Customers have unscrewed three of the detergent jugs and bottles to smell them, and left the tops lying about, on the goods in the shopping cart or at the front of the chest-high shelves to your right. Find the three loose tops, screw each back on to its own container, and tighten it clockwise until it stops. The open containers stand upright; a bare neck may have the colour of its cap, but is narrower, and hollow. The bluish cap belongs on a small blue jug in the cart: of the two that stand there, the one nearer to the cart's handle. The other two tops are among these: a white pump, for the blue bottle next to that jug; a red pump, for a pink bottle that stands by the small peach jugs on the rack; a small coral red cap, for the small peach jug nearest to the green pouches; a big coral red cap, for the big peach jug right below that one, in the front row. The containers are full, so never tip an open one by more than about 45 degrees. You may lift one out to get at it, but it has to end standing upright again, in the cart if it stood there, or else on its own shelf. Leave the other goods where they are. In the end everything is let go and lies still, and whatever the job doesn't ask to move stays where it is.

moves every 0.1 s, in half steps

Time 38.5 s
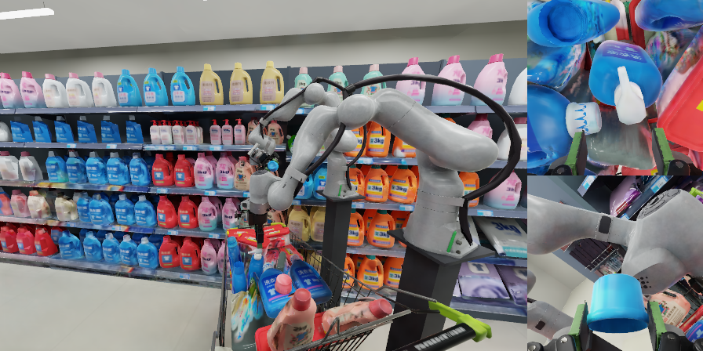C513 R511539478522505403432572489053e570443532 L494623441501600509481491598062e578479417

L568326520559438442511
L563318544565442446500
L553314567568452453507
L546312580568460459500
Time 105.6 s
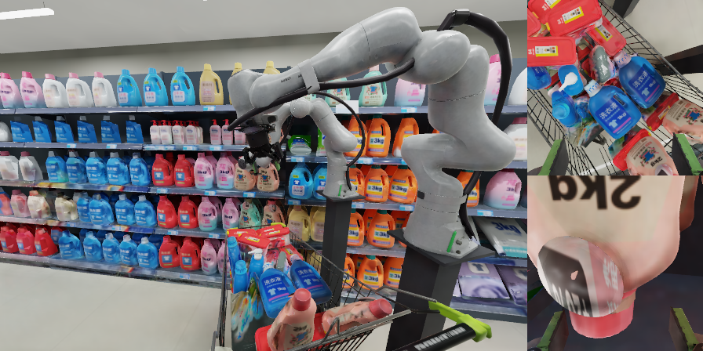C513 R502549620539504592408501539087e552460530 L504536424528593525591482462088e599450380

R532504517494452505500
R534504521492456505500
R530506519492464505500
R524506518492472505500
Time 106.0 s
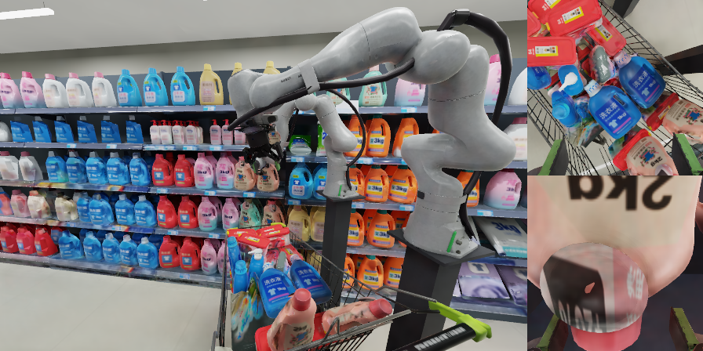C513 R504549623521504598402501521087e559452531 L504536424528593525591482462088e599450380

R519504508494482505500
R514504503494490505500
R512504499496494504500
R510502499496494504500
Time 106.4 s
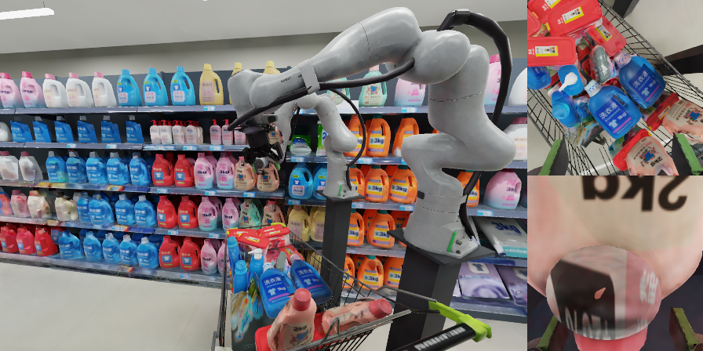C513 R505550624516505599401502516087e562450532 L504536424528593525591482462088e599450380

R510502499496494504500
R510502499496496504500
R512500499
R508498499
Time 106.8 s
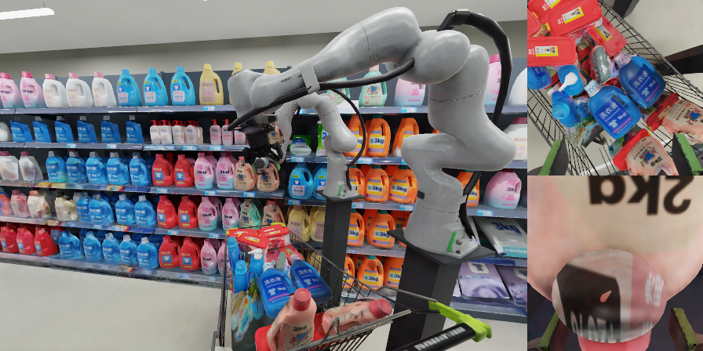C513 R506550624514506599401500514087e562449532 L504536424528593525591482462088e599450380

R504498500
hold
hold
hold
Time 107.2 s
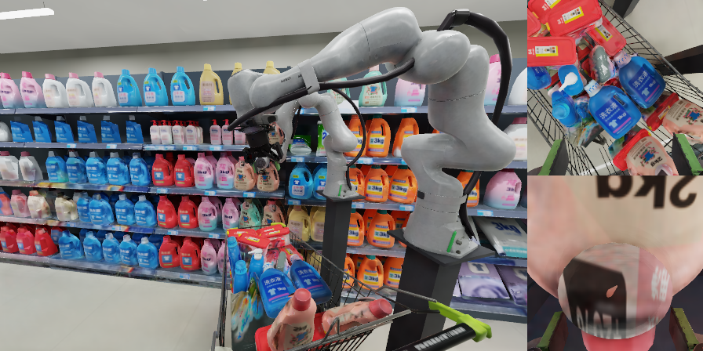C513 R507550624514507599401500514087e564448532 L504536424528593525591482462088e599450380

hold
hold
R498502500502500500460
R498502500502500500460
R498502500502500500460
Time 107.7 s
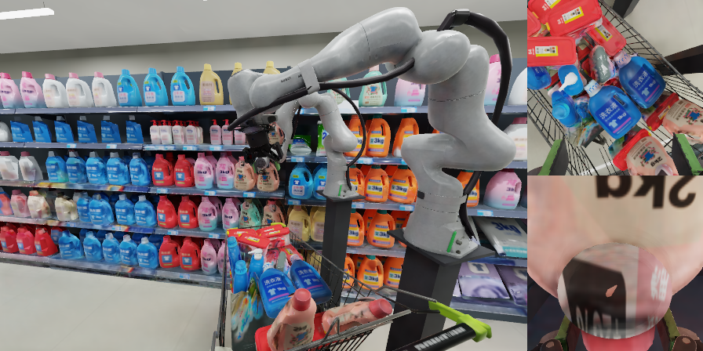C513 R507550624514507599401500514069e564448532 L504536424528593525591482462088e599450380

R498502502500500500460
R498502502500500500460
R498502502500500500460
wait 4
R498510502
R498520502
R500520502500510500490
R502522502500522498490
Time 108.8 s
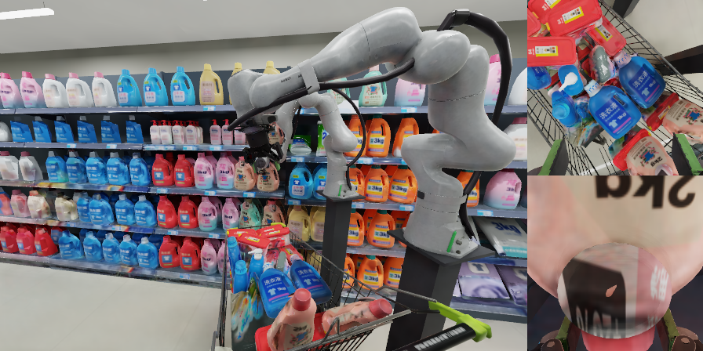C513 R507550624514507599401499514068e563449532 L504536424528593525591482462088e599450380

R502524500500532498490
R504526500500540498490
R502526500500544496490
R502526500499546494490
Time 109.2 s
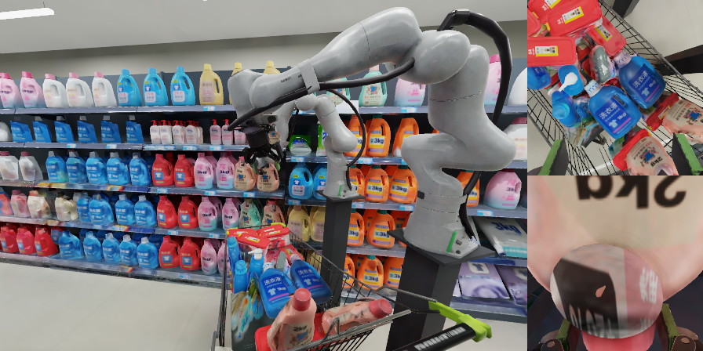C513 R507550623529506595404497530068e558453531 L504536424528593525591482462088e599450380

R502526500497546494490
R502526500495546494490
R502526500496534496490
R500526500494522497490
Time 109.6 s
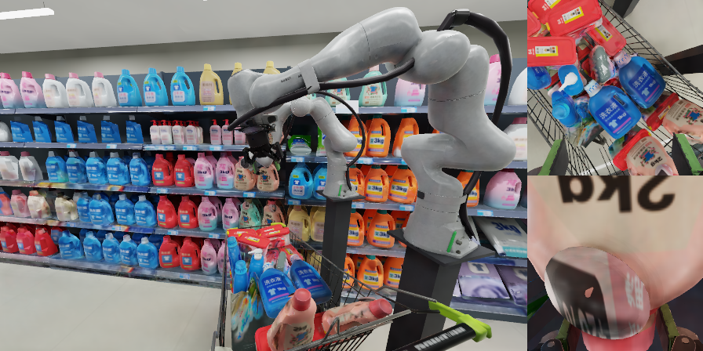C513 R508550623544505590410498544068e553459531 L504536424528593525591482462088e599450380

R500526500494514497490
R502526498492510497490
R502526498492510499490
R502526496492510499490
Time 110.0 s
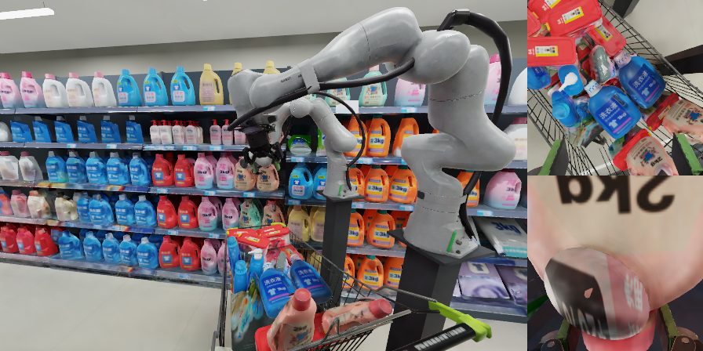C513 R508550624547504588412498547068e552460532 L504536424528593525591482462088e599450380

R502526496492508499490
R502526496492506499490
R502526496492506499490
R502526496492506499490
R502526496492506499490
R502526496494506499490
R502526496494506499490
R500516498496502498490
R500504500500500500490
R500496500
R500488500
R500484500
R500478500
R500478500
R500478500
R500478500
R500478500
R500480500
R500480500
R500480500
R500480500
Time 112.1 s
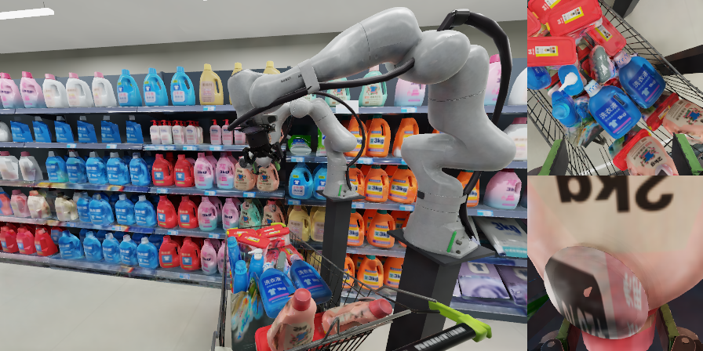C513 R508550624548505588412498548068e552460532 L504536424528593525591482462088e599450380

R500480500
R500480500
R502480500
R502480500
